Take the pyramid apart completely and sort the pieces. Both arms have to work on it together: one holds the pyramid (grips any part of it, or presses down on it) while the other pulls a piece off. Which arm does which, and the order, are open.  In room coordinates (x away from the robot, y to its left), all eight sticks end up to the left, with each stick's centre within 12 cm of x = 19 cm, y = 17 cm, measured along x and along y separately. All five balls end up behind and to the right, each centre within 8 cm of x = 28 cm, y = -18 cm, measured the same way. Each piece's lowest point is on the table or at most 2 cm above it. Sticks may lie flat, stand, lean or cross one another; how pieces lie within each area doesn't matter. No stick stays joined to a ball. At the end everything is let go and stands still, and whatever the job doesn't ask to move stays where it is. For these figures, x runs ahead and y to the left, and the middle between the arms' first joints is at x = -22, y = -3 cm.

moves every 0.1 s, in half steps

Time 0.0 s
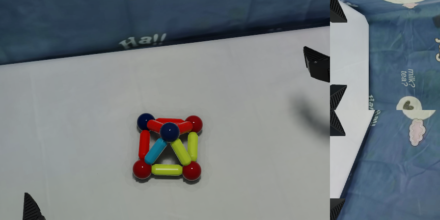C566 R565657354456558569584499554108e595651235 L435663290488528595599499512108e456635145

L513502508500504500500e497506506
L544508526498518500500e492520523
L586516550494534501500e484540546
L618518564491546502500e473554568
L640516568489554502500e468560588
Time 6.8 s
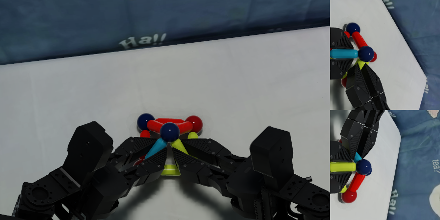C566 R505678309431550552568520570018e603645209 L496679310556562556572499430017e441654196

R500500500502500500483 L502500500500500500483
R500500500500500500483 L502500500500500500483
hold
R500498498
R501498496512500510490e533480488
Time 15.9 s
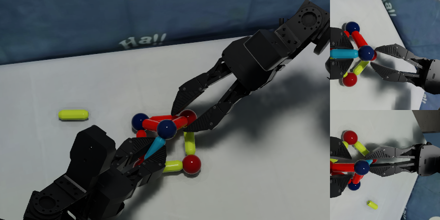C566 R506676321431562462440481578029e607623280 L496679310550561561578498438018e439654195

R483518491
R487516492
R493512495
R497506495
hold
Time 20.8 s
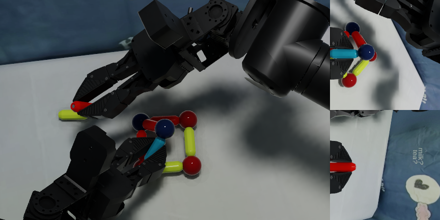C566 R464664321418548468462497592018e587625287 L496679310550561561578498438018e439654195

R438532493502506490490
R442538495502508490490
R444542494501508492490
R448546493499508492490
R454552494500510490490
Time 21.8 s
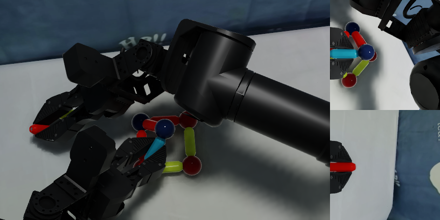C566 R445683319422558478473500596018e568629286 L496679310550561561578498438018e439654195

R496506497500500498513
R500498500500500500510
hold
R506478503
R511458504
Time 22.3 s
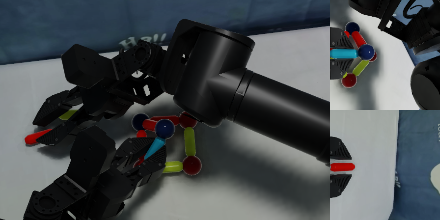C566 R445683318423559478472501596029e568629286 L496679310550561561578498438018e439654195

R528454525494514497518
R545460541487526494518
R535476531489520494514
R538480523489520494505
R553476524485526493500
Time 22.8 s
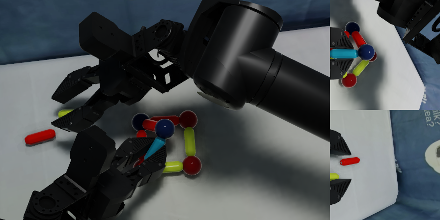C566 R455674325423562486491512599046e576627287 L496679310550561561578498438018e439654195

R542480524491520496500
R544482514489518494500
R559482509483526491500
R547482513491520496500
R546484504491518496500
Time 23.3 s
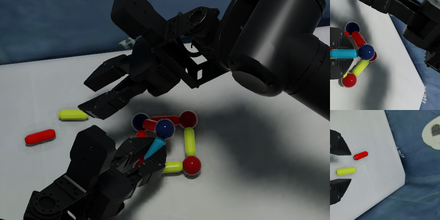C566 R467670329425565493511522597046e584628285 L496679310550561561578498438018e439654195

R562488497483526493500
R546486502489520496500
R547488496489520496500
R561488489485526491500
R544486492489520496500
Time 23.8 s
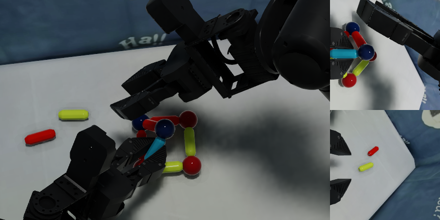C566 R482668327429571501532532589046e587633280 L496679310550561561578498438018e439654195

R539484487488520498500
R555488479483526493500e508514481
R537488484488520498500e525498494
R551492487487522494500e537494497
R556496484485524493500
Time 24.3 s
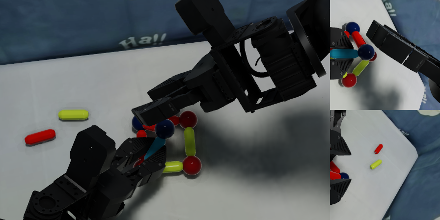C566 R491665323433574505547538580046e588635277 L496679310550561561578498438018e439654195

R548498482487522494500
R525500488490512498500e541490497
R520502489492508497500e556476504
R526500489495510493500
R521500486495510495500
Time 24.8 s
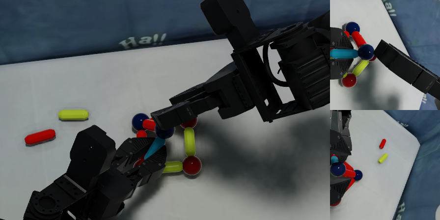C566 R499663319437577508560542568046e598633275 L496679310550561561578498438018e439654195

R517502487494508497500e541482499
R514502488496506497500e540478501
R516502493498504498500
R512498492496504497500
R514500492496506497500
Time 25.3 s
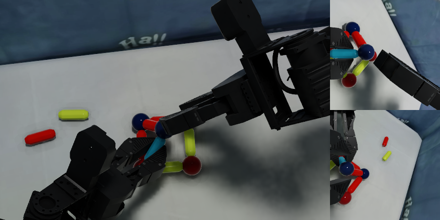C566 R503663317439578509564543564046e605631274 L496679310550561561578498438018e439654195

R509500494498506500500
R505500495
Re509492504
Re507490505
hold
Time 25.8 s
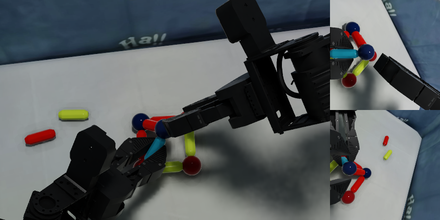C566 R504663316439579509565544562046e607630274 L496679310550561561578498438018e439654195

hold
hold
R487518504
R474536507
R471540501
R478534498
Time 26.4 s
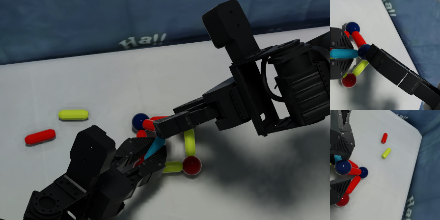C566 R500669318439578510566543562046e603632273 L496679310550561561578498438018e439654195

R486526497
R491520496
R494512497e497498504
R498506498e501496506
hold
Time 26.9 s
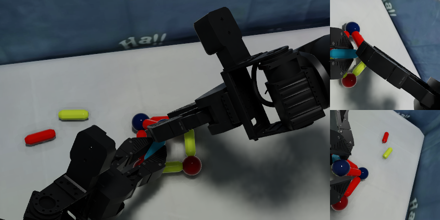C566 R498672317439578510565543562046e602633273 L496679310550561561578498438018e439654195

hold
hold
R500502500498500498460
R500502500498500498460
R500500500500500500463
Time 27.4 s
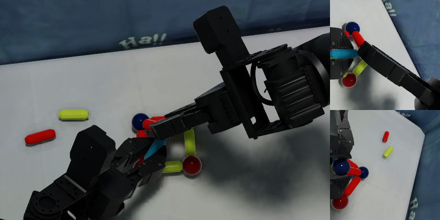C566 R498672317439579509566543562033e602633274 L496679310550561561578498438018e439654194

R500500500500500500468
R500500500500500500468
R500500500500500500468
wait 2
L498498498512498490490
L498498498526498480490
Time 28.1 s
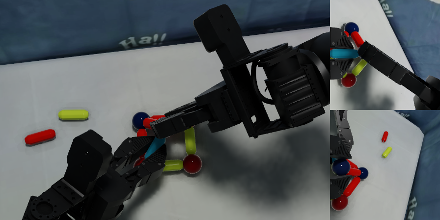C566 R498671318439579510566543562033e602633274 L496678311553555565578499438018e440654190

R499502496 L497504493531500477490
R499502496 L497506493530500479490
R499504494 L497506495528498479490
R499502494 L496508497529498477490
R499502496 L496496497519498483490
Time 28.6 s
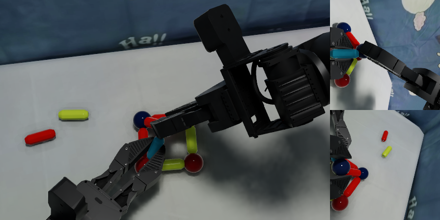C566 R498672318440579510566543562033e602633274 L496676310560523576578502438018e443652178

R499502496 L495488495510498492490e491496494
L497478495502500498490e478494496
L500474498497502504490
L504470501495500503490
L504466503
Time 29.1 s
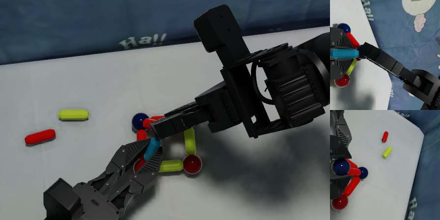C566 R498671318439579509566543562033e602633274 L495675309560526576579500438018e441651177

L504464503502500500490
L506460503502502502490
R500504498 L506456503502502500490
R500504498 L505456507
R498502489 L501472506
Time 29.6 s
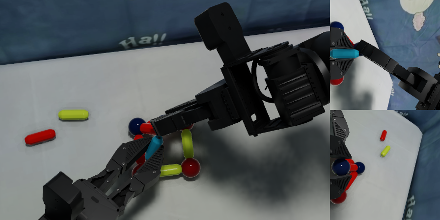C566 R498671319439579511566543561033e602633274 L496672308560529575578500437018e440651177

R498504489 L501478508
R498504489 L499480508
R498504489 L499480508
R498504489 L499480508
R498504489 L499480508
R498504487 L499480508
R498506487 L499482506
R498506487 L499484506
R498506487 L499484506
R498506487 L499484506
R498506487 L499484506
R498506487 L499484506
R498506487 L499484506
R498506487 L499484506
R498506487 L499484506
R498506487 L499484506
R498506487 L469486504495490505490
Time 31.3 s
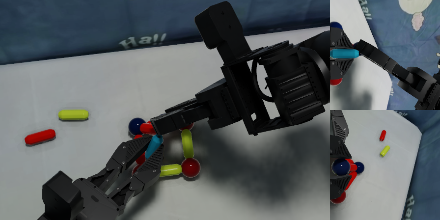C566 R498671319439579511567543561033e602633274 L495671309559530575579499438018e439651177

R498506487 L438490503486480510490
R498506487 L446492504490484508490
R499496504 L458516484487488506490
R499496504 L444526473482484507490
R499496504 L452524475484486507490
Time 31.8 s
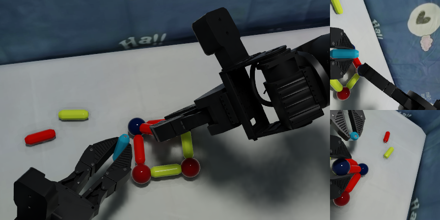C566 R498672317440579509566543562033e602633273 L481670307546541579587499450018e438649173

R499496504 L454528475484486507490
R499496504 L447538470482484509490
R499496504 L454532473484486507490
R499496504 L462538475482484507490
R499496504 L462548473480480509490
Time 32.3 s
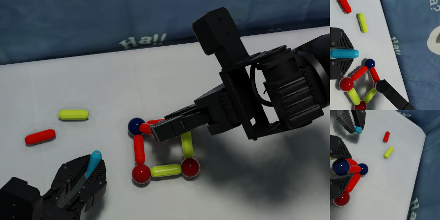C566 R498672317440579509566543562033e602633273 L470678302531555578593500463018e439648169

R501498504 L477536480486488508490
R500498502 L490522486493496503490
L492520488
L492518490498500500514
L496514491498500500513
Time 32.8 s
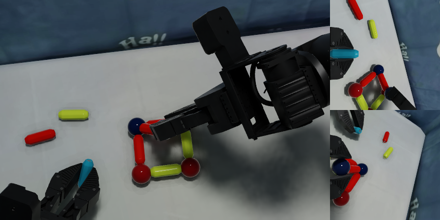C566 R498672317439579509566543562033e602633273 L467681300527558577594500467022e440647167

L499510492496500499511
L501508494496500499505
L497472485
L492436476
L495454483
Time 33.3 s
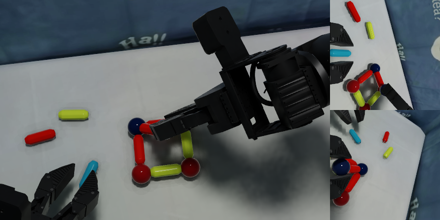C566 R498672317439579509566543562033e602633273 L466673298527558577594500467029e440647167

L498490491
L499512492
L499510494
L499510494
L499510494
L501510494
L501510494
L501510494
L501510494
L501510494
L501508496
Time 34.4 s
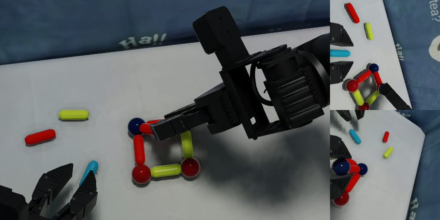C566 R498672317439579509566543562033e602633273 L466673297527558577594500467029e440647166

L498506498
hold
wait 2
L500498502502502500500e500500502
L503490515506504501500e501504508
L505480529510508500500e502510521
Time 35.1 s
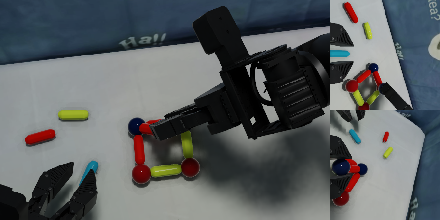C566 R498672317439579509566543562033e602633273 L466672299529557577593501464029e440647168

L510468545514512499500e504516531
L512460555520516500500e507520542
L520454559524522502500e509520548
L526454558524526504500e510522557
L533454555523532506500e509522565
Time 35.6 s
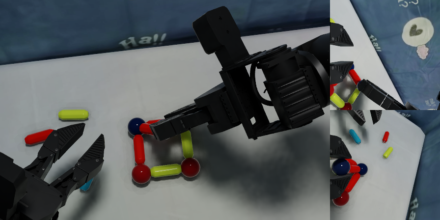C566 R498672317439579509566543562033e602633273 L471663310542544579586509450029e441651177

L538456550522536512500e507520570
L539466542521538518500e509516575
L545474531518542522500e511512575
L545488522514544525500e510508579
L540498515511544528500e508504579
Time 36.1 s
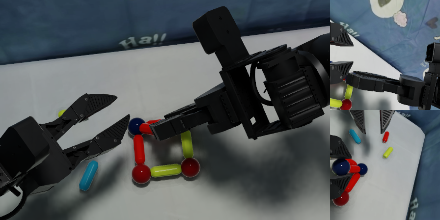C566 R498672317439579509566543562033e602633273 L482656318563542566558532425029e444655195

L533510508507542530500e509500575
L526518503504540531500e507496570
L516524499500538533500e506494566
L509526496498534532500e507492560
L503522496497528528500e507490552
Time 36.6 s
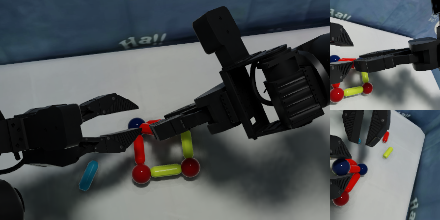C566 R498672317439579509566543562033e602633273 L487663316567563540513544411029e446654213

L499518496498522524500e505492542
L496512499499516518500e502492531
L498506500498510510500e502496521
Le502498511
hold
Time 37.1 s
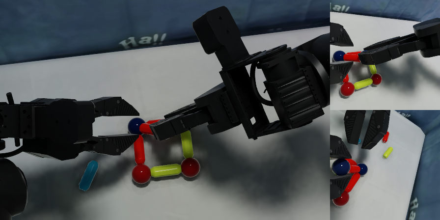C566 R498672317439579509566543562033e602633273 L486666316563570532499542409029e446653219

hold
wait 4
L515526507
L528552511
L535564510e479498490
L527550507e467494494
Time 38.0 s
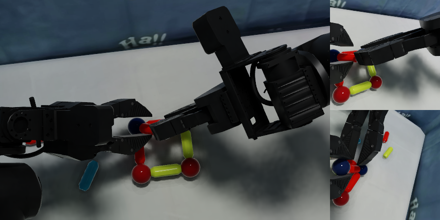C566 R498672317439579509566543562033e602633273 L491673318564570533499544410029e446653219

L517538505
L515520507
L511514504e473492501
L506506503e471492501
L498504500
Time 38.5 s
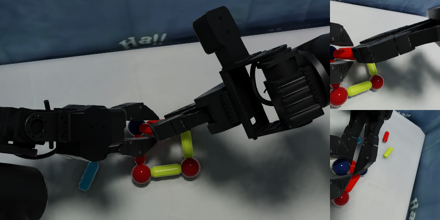C566 R498672317439579509566543562033e602633273 L494679319563571532498543410029e440651219

hold
hold
hold
L500500502500498500470
L500500500500498500470
L500500500502500500480
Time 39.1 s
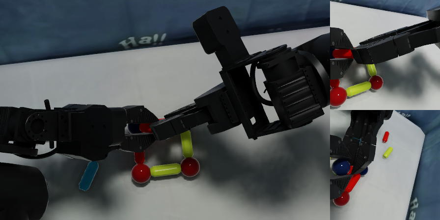C566 R498672317439579509566543562033e602633273 L494679320563571533499543410017e440651219

L500502500500500500483
L500502498500500500483
L500502498500500500483
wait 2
L500500500492500486490
L498500500485500471490e477488512
L496502501482500466490e476486518
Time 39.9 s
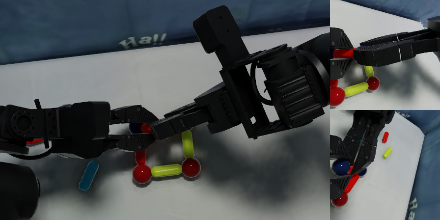C566 R498671317439579509566543562033e602633274 L495679319573563528504536407017e439650220

L498506502481500468490
R507500497 L498506502481500468490
R511500494 L498506500479500468490
R516488491 L496494501486500477490e487490514
R518474491 L493482503492498486490e479490506
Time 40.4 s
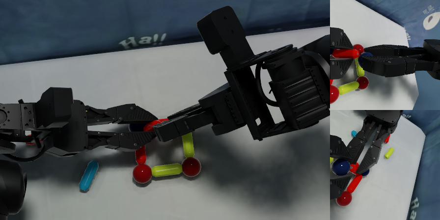C566 R500670316440579509566543562033e603632273 L494677319587545520512521403017e437649224

R515464495 L496462501501500504490
R515458497 L500444500509500518490
R508470501 L502458500508502512490
R503488505 L503486496
hold
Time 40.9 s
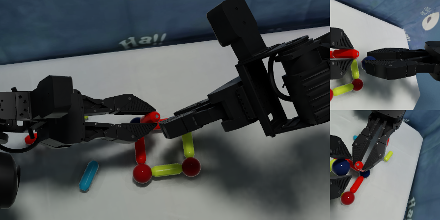C566 R502664315439579509566543562033e606630274 L494670320584550522510524404017e434648224

hold
hold
R499504530510496500490 L494500487503490505490
R497508560519490497490 L488500475504482509490
R495508574521490496490 L488500467504480509490
R495502550513494498490 L494498479503486505490
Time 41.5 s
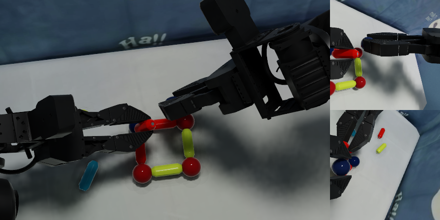C566 R501666325440579515563534570033e602629278 L492670316578554532519528406018e433650213

R494508546513494498490e500480520 L490500478505486505490
R495518560519492497490e504474523 L480504474506480509490
R500524569521490494490 L478506465504478509490
R498516542511494496490 L488502475503488505490
R497520540513494496490 L486506477503486505490
